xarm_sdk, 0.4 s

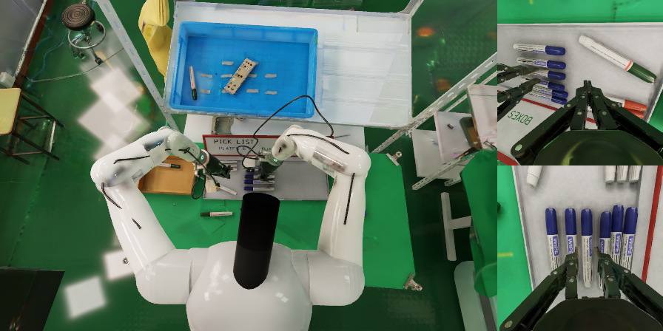R 408 -50 42, 0 21 -98, 100 0 0, 24. L 393 92 75, 1 -37 -93, -4 93 -37, 0. Camera 32 10 1247, 33 -1 -94, 1 -100 1
right.set_servo_cartesian([407.8, -50.4, 41.6, -179.9, -11.9, 89.9])
right.set_gripper_position(208)
left.set_servo_cartesian([393.1, 92.1, 74.5, -158.4, -0.5, -177.9])
left.set_gripper_position(0)

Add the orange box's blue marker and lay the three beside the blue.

right.set_servo_cartesian([390.2, -49.7, 50.0, -178.5, -11.9, 89.8])
right.set_gripper_position(0)
left.set_servo_cartesian([393.4, 91.9, 74.7, -158.3, -0.4, -177.9])
